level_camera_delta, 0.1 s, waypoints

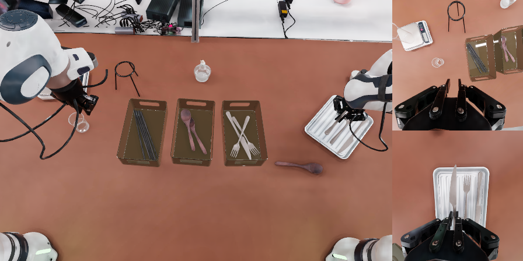R 586 888 505, 0 100 -1, 72 0 -70, 12. L -335 704 420, -2 100 5, 98 3 -22, 27. Camera 961, 2 89 45, 100 -2 0

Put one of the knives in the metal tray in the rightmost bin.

R500498497500499499489 L501493493496504498501
